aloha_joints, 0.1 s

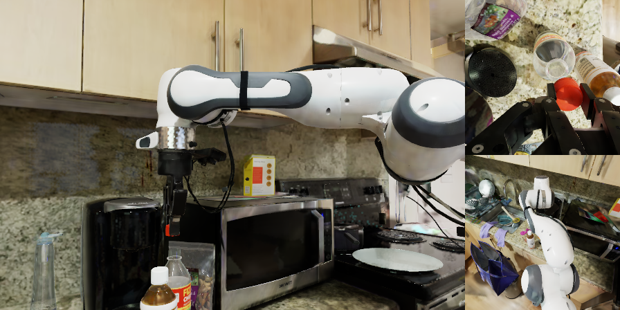R joints -18 44 36 -48 -23 89 -42, 747 9 263, 2 3 -100, -78 62 0, 30. Camera 316 530 390, 47 -88 5, -88 -47 -1
[-0.306, 0.775, 0.629, -0.832, -0.397, 1.551, -0.737, 0.34]

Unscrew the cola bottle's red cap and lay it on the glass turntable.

[-0.275, 0.816, 0.614, -0.752, -0.420, 1.512, -0.763, 0.01]
